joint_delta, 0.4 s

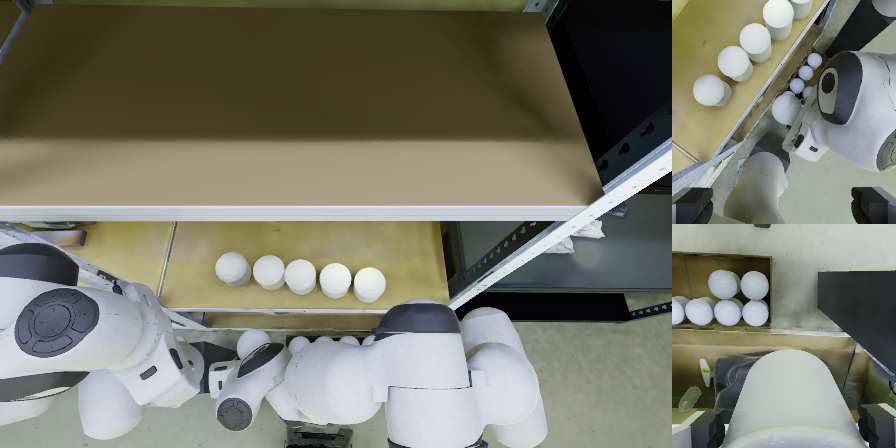R joints 21 26 -11 -128 -43 152 -12, 28 160 67, 40 9 -91, -12 99 4, 76. L joints 8 -77 -3 -154 -2 79 25, 33 224 442, 2 -2 -100, -81 -59 0, 78. Camera -23 -48 1092, 41 0 -91, 2 -100 1

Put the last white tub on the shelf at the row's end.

R419455532518494534210489
